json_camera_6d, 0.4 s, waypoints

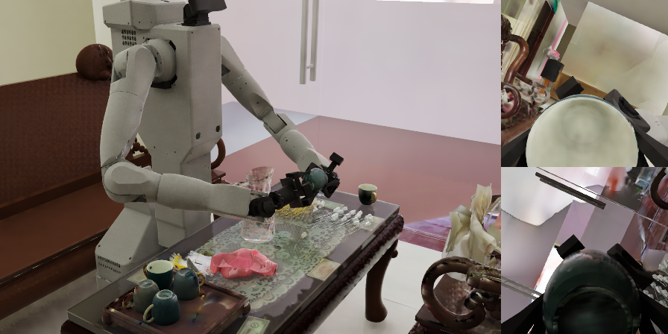R 200 52 1777, 79 -35 50, 36 93 9, 70. L 219 42 1793, -33 -5 -94, -77 -56 30, 75. Camera 912, 0 -94 -34
{"right": {"position": [0.200, 0.052, 1.777], "rotation": [0.498, -0.107, -0.861, 0.359, 0.929, 0.092], "gripper": 0.070}, "left": {"position": [0.219, 0.042, 1.793], "rotation": [0.545, -0.825, -0.149, -0.769, -0.562, 0.304], "gripper": 0.075}}

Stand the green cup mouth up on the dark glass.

{"right": {"position": [0.200, 0.051, 1.777], "rotation": [0.501, -0.104, -0.859, 0.356, 0.929, 0.096], "gripper": 0.090}, "left": {"position": [0.218, 0.045, 1.793], "rotation": [0.545, -0.825, -0.150, -0.769, -0.563, 0.304], "gripper": 0.034}}
